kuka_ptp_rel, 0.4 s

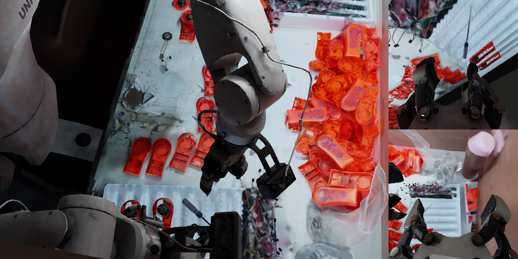R joints -88 -74 92 -126 -73 2 64, 460 -254 212, 81 11 -58, 13 -99 0, 120. L joints -4 -91 30 -59 -38 11 -55, 412 -50 99, -14 -22 -97, -54 -80 26, 59. Camera 434 -432 953, -9 49 -87, 98 17 0

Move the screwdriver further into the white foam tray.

L: PTP_REL {A1 0.04, A2 -0.11, A3 0.09, A4 0.10, A5 -0.08, A6 -0.03, A7 -0.04}
L: GRIP(59.9)
